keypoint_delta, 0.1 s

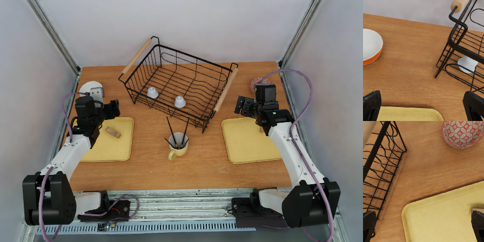R 258 749 487, 1 73 68, 97 15 -18, 92. L -328 773 523, 5 50 87, 99 -16 3, 81. Camera 951, -2 87 49, 100 2 0

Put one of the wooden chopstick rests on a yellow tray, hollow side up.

R517519482507492510508487509 L511492495457526498486531461
